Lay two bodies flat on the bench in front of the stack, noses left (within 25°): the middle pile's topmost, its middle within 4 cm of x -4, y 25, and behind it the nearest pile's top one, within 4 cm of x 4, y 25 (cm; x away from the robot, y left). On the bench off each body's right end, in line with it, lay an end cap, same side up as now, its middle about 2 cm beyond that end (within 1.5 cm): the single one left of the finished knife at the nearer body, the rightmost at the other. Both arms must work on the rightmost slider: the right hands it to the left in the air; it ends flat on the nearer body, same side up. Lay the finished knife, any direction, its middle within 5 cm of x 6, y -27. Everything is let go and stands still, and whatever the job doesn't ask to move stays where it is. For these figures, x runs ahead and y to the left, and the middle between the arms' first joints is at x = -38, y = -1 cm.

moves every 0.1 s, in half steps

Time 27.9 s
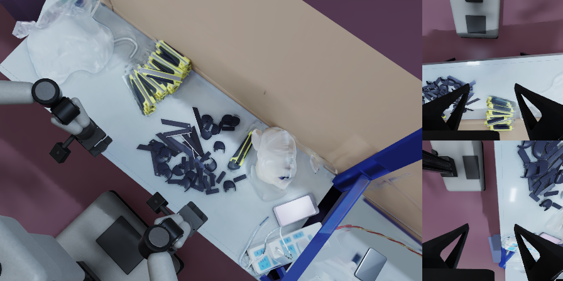C576 R481811267500600499571501571089e482724192 L416810331500600498427502568087e334734333

R503502506499496499500 L504500504500496500500
R503502511500490497500 L506502511497488500500
R508502520500482497500 L511504517497482500500
R508502526500476497500 L513504524497476500500
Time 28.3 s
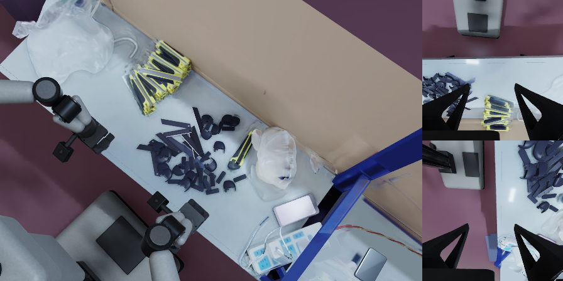C576 R483812269502600498565500576089e483723193 L417811333501600497422503562087e334735333

R510504527500476494500e503486523 L514502523497476500500
R508504526500474494493e503486525 L514502523496476501500
R514498534501474493493 L517502526496476499500
R517498534501474493500 L518500527496474499500e510496504
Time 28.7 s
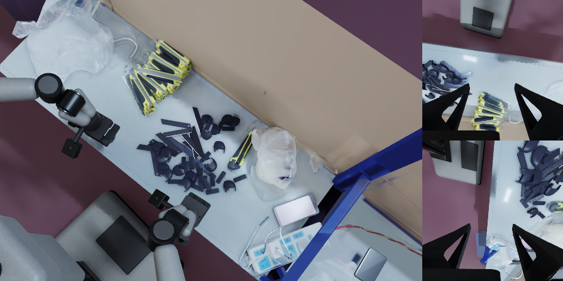C576 R487813274507600498552498585082e483722197 L420811338502600496413504549087e335736334

R506504523499480496500 L513500521497480500500e508492503
R506506520499480496500 L513500518497480500494
R507506524499476496500 L517502517496476499494
R510504527500476494500 L515506521494474500495
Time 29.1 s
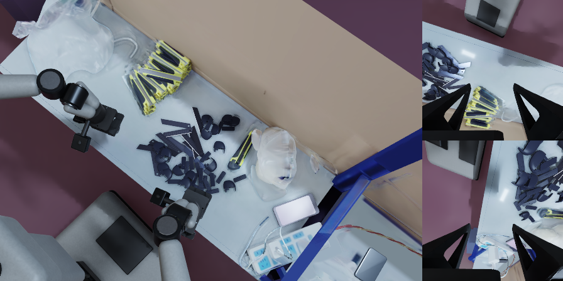C576 R490814278511599499539497592082e484723200 L423811342503600495407505535083e337736334

R504502521499480496500 L511504517494482500500
R504504521499480496493 L510502518497482500500
R510506524499476496493 L513502521497476500500
R511506526499474496500 L515504524494474500500
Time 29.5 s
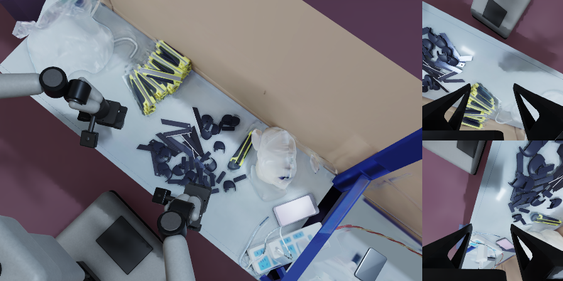C576 R492815282514599499528497596075e485723202 L426811345505600493403506524083e338737335

R507502521499480496500 L511502520494480500500
R507502524500480494500 L513500521497480500493
R511502528500478494500 L515500524497478500493
R513502530500476494500 L518500527497474500500
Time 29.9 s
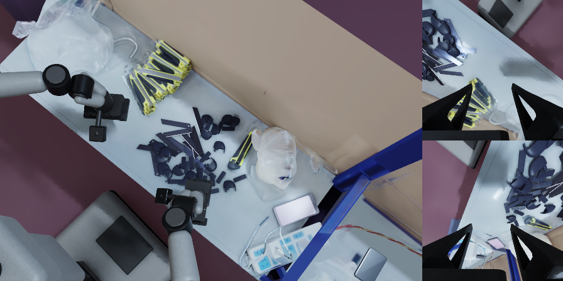C576 R495817286518598500512497599075e485725205 L429812349506599492400506507077e339739335

R508500526500480494500 L513500521497480500500
R507500524500480494493 L513500518496480499500
R511500528500476494493 L514500526496476499500
R514500531500474494500 L517500528497474500500
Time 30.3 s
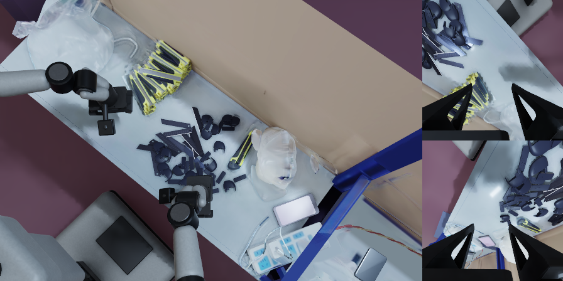C576 R498818290521598502497499600068e486726208 L432812353508599491401507492077e341741336

R510500527501480496500 L511502520497482500500
R505500528501480496500 L513500518496482499493
R508502531500476494500 L514500526496476499493
R513500535501474493500 L515500527496474501500
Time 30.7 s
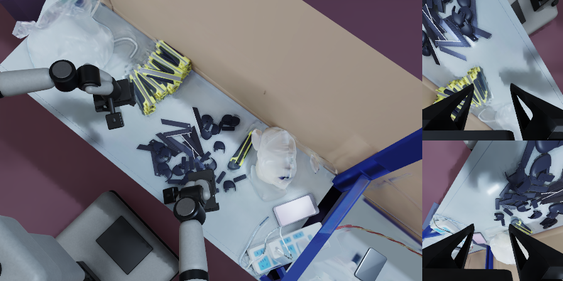C576 R501819294524597504483500599068e486727211 L434813357509599491403507478070e343743336

R508498528503480494500 L513500518496480501500
R507500527501480496493 L515500518496480499500
R510502530501476496493 L515500524496476499500e516498504
R511500534501476493500 L517500526496474499500e518498504
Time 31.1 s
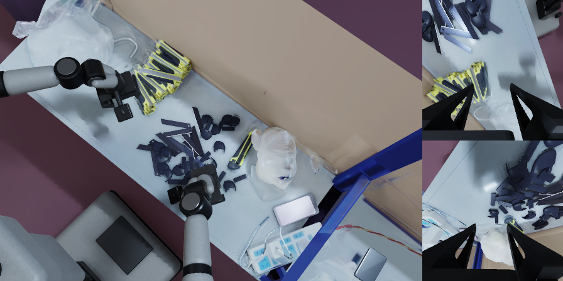C576 R504819298527596507469501595060e487728215 L437812362511599491407507463070e346745337

R504500527501480496500 L513500518497482500500
R503500528500480497500 L515504513496482499493
R511502531500476494500 L515506518496478499493
R511502534500474494500 L515504524496476499500
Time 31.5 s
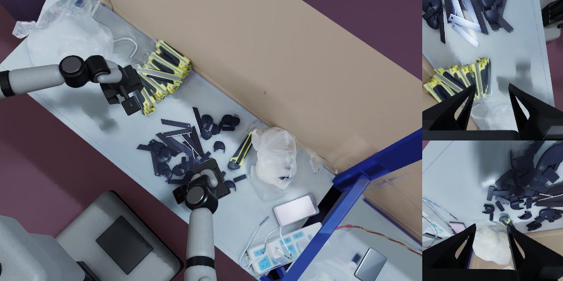C576 R507820303530595510456504590060e487729218 L440813365512599491413506451064e349746337

R504500527501480496500 L513504516496480499500
R505500528501480496493 L513500518496480499500
R507502530501476496493 L515500524496478499500
R510502533501476496500 L520500528496474499500
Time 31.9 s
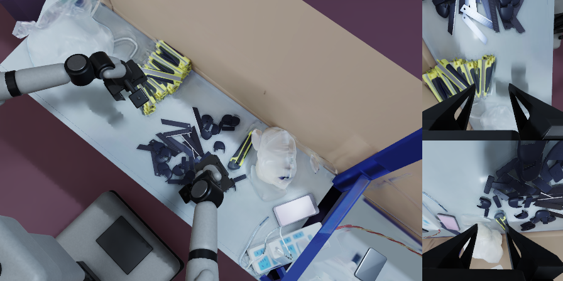C576 R510821307531594515444506583053e487730223 L442813369514599491421505439064e353748338

R503502525500480497500 L517500520497480497500
R504502527500480497500 L515500518499482499494e520498503
R505504528499476496500 L514500526497476500494e523496503
R508504531500474494500 L517500526496474499500
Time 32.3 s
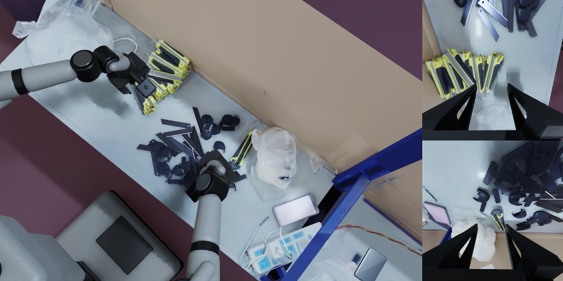C576 R513822311533593518433509574053e486731227 L445813374516598491431505428059e357749338

R501504527500480497500 L515504513496482499500
R503502525500482497493 L515504516496482499500
R504502524500480497493 L515502524499478499500
R504504524500480497500 L517502526499476499500
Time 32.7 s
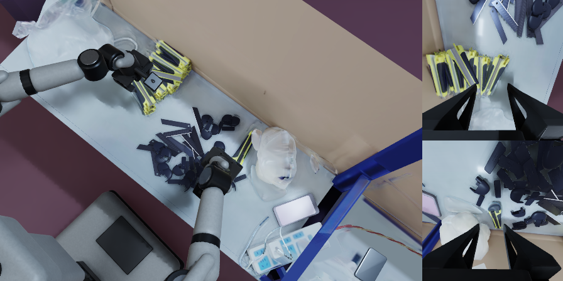C576 R515822315533592522425512565046e485732231 L448814376517598490441502419059e362751338

R501502521500484497500 L515500521499480499500
R494502517500488500500 L514498523499482499493
R493500513500492500500 L511498523500482497493
R496500510500492500500 L511500523500482497500
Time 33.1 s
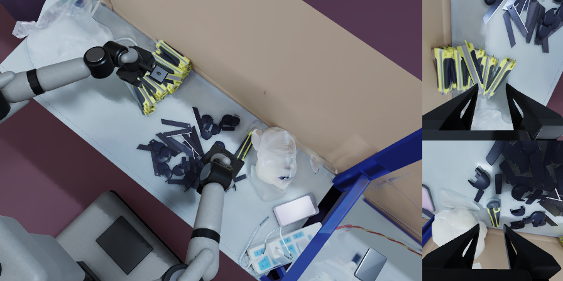C576 R516822318533591524421513560046e485733234 L451814380519598491452501413053e366752338

R497500508500494500500 L510500521500484500500
R497500508500494500500 L510502518500486500500
R494500508 L508498517500488500500
R494500506 L504500513500492500500
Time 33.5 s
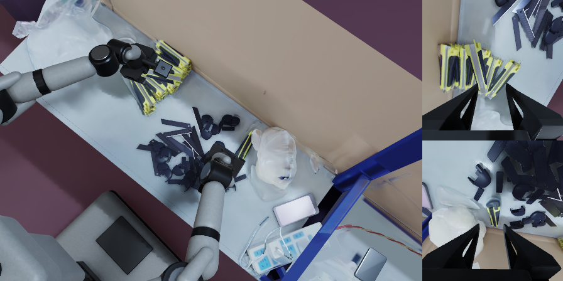C576 R517822319533591525420514558046e484733235 L453814382520598492458501409053e370752337

R494500506 L501500513501492499500
R493500504 L503500514500490500500
R493500504 L504500516500488500500
R493500504 L504500513500490500500
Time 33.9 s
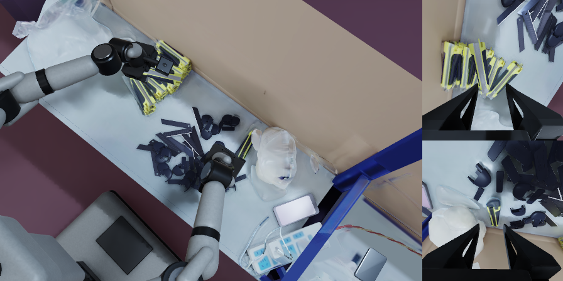C576 R517822319533591525420514558046e484733235 L453814383520598492463500407053e372753337

R493500504 L506498514501490499500
R493500504 L503500517500488500500
R493500504 L503500517500488500500
R494500503 L504500516500490500500
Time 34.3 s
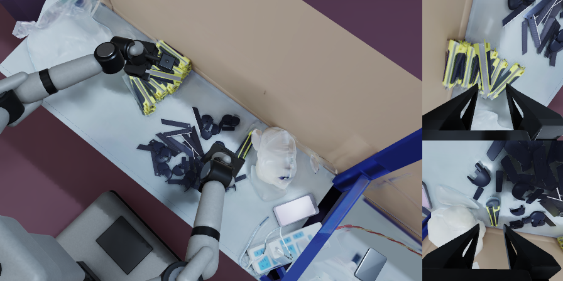C576 R517822319533591525419513558046e484733235 L454814385520598493468500405053e374753337

R496500501 L503500511501494499500
L503500511501492499500
L503500514500490500500
L504502513500490500500
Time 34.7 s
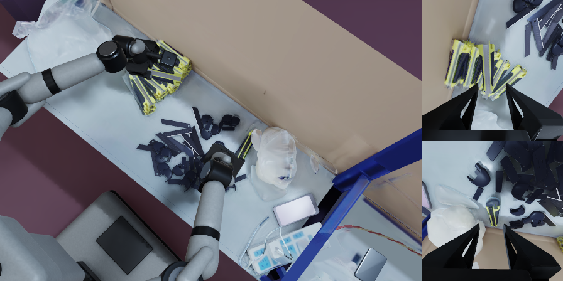C576 R516822319533591525419513557046e484733235 L456814386521598493473499404053e376753337

L501500510500492500500
L500500508
L497500508
L496500507
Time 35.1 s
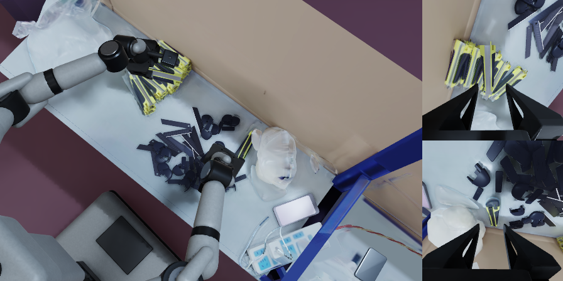C576 R516822319533591525419513557046e484734235 L456814387521597493475499403053e377753336

L496500507
L497500508
L496500507
L497500508
L499500507
L496500507
L496500507
L496500507
L497500506
R503508503 L501510507
R506516506 L504522510
R506524509 L508530509
R504528510500498500500 L510530507
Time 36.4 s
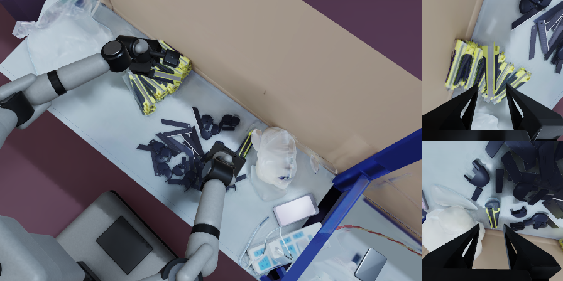C576 R518825320533591525419513557046e484736237 L458817388521598494475500403053e380754336

R504528510 L510530504
R504528513 L507532504
R501518510 L503524506
R501518510 L503520503
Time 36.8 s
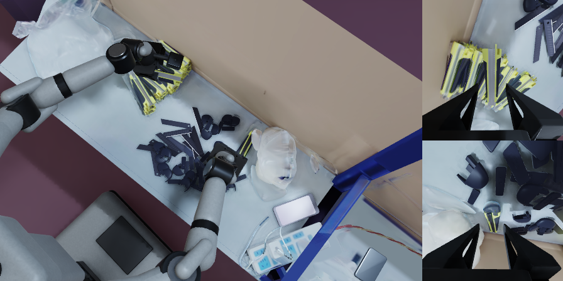C576 R519830322533591525419513557046e483739240 L459822388521598494475500403053e383755334

R506522511500498500500 L501520504
R507528510 L501524504
R499520507 L499520501
R500518508 L499520501
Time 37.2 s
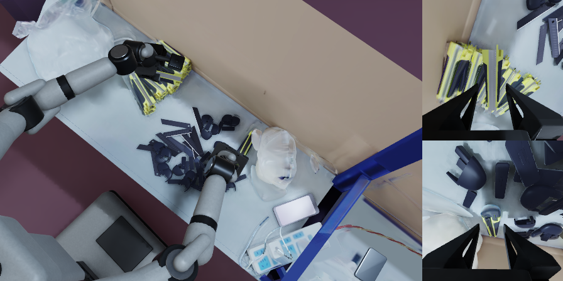C576 R520834323532591525418513556046e481742244 L460824388521597494475500403053e385756334

R504518510 L501522501
R504522507 L500518503
R501522507 L497512503
R500510506 L496504504
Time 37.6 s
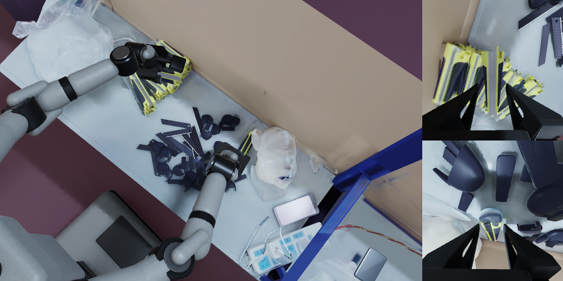C576 R521838324532591525418514556046e479744247 L461826388522597494475500403053e386757333

R497502506 L496504504
R500498503501498499460 L496504504500500500460
R499498504501498499460 L496506504500500500460
R501500501500500500465 L496504504500498500462
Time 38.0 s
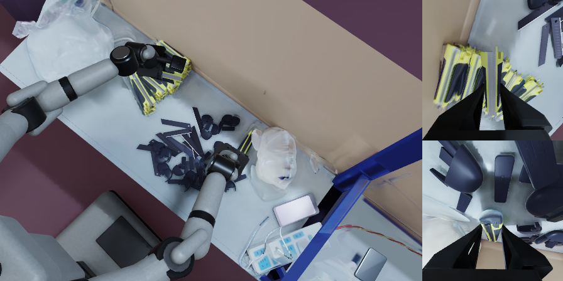C576 R521838324532591525418513556036e479745247 L461826388522597494474500403030e386757333

R501498504500500500465 L493506504500498500472
R500498503501500499465 L493506504500498500472
L494506503500498500472
L494506503
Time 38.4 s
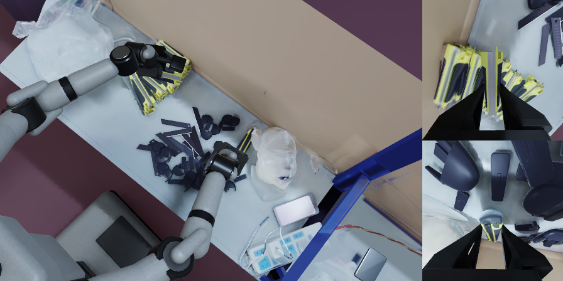C576 R521838325532591526418513555036e479745247 L461826388522597494474500403030e386757333

R504500499 L496506501
R503488497 L493502501
R500476494 L492496500
R501482496 L492496500
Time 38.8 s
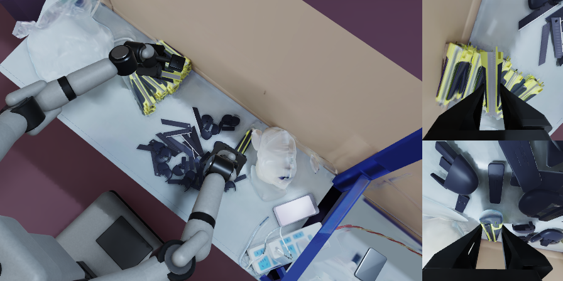C576 R519837324531591526418513555036e480744245 L460825389522597495475501403030e385757333

R506476492 L493494499
R497478486 L494492494
R496474482 L494490494
R500472483 L493490496
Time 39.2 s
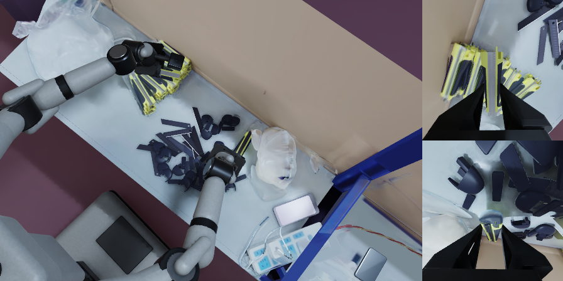C576 R518833321531592525418513555036e482741241 L460823389523597496475502403030e383757334

R500472483 L492490494
R497474483 L492488494
R496474482 L493486493
R501482487 L496492496
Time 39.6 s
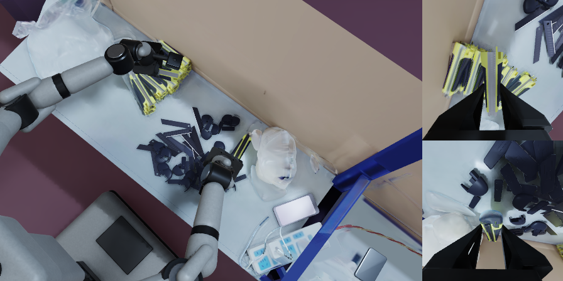C576 R516829318531591526418513555036e484737236 L459820388523597496476501403030e382756335

R507490496 L496500496
R506496500 L496504496
L496504496
R503498500 L496504496
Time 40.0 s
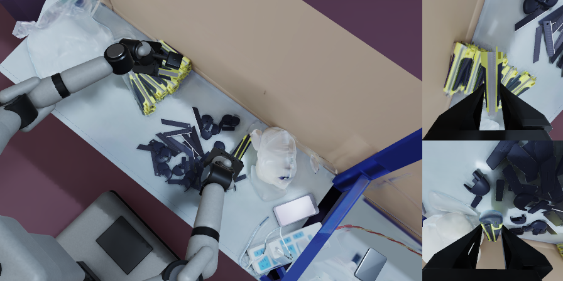C576 R516829318532591526418513555036e484736235 L459820388523597496476501403030e381756335

R504498501 L496504496
L497502497
L500502497
L500502497
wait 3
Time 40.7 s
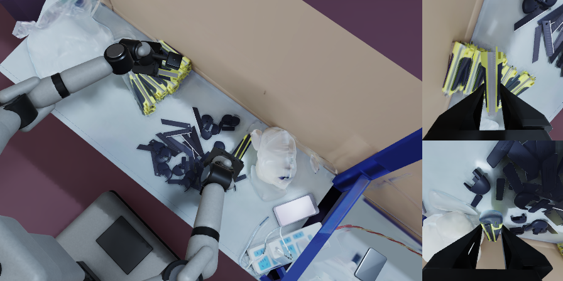C576 R517828318532591526418513555036e484736235 L459820388522597495476501403030e381756335

hold
R494500489500502500490 L490502493500502500490
R487498479500504500490 L482502487500504500490
R493500479 L482502493
R499498479500506500490 L477506494500502503490
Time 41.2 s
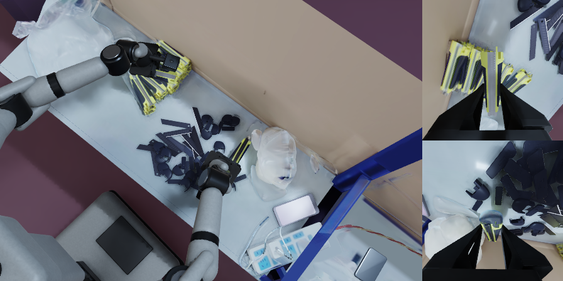C576 R515828315532591525419513557036e485735232 L457819386522597495474501404030e377756336

R497498475500508500490 L476506487501506501490
R492500469500506500490 L476502484500508500490
R495500469500506500490 L470506487
R496500467500506500490 L470508487500504500490
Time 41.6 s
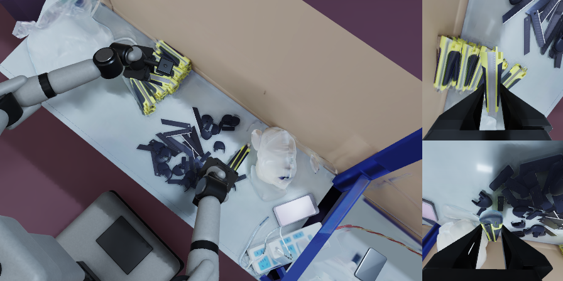C576 R513828310533591524422513561036e486734227 L453819383522597494469501405030e371756336

R496498470499506499490 L475506486500506500490
R497500477 L480506491
R499498479500506500490 L480504491501506501490
R499498473500508500490 L480502486501508501490
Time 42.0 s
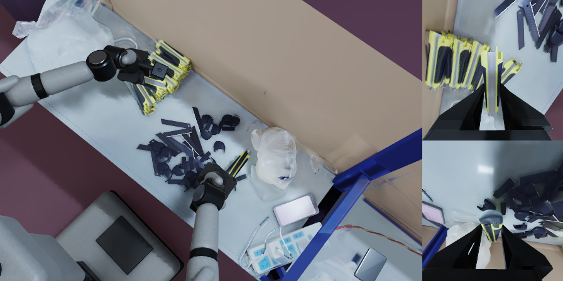C576 R512828305534591522424513564036e486732223 L449819380521597493466500406030e366756337

R499500467500508500490 L476504484500508500490
R500500466500508500490 L473504487500506500490
R500500466500508500490 L470506487500506500490
R499500467500508500490 L473502487503506500490
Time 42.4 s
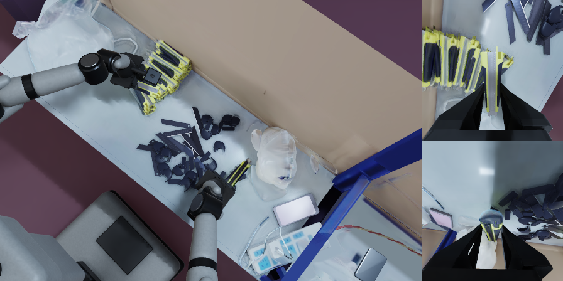C576 R511829299535591520428513568036e486730218 L444820376520597490461499408030e360755337

R500500469500508500490 L475502489503506500490
R499498473500508500490 L477502491503506500490
R500500472499508499490 L476506490501506499490
R499500470500506500490 L476506487501506499490
